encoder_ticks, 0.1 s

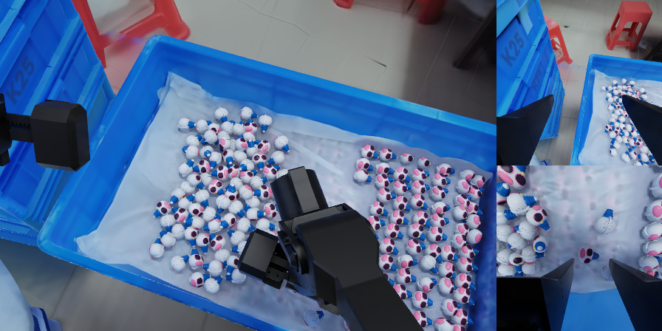R joints 25 97 61 -55 -1 39, 251 -108 43, -2 0 -100, -24 -97 1, 43. L joints 0 71 74 -44 0 0, 358 233 282, 75 1 -66, 1 -100 1, 86. Camera 161 -42 670, 39 7 -92, 17 -99 0
2337,3150,2739,1424,2042,2493,43,2053,2859,2895,1545,2049,2043,86

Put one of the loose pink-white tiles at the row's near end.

2340,3155,2727,1441,2041,2494,44,2053,2859,2895,1545,2049,2043,86
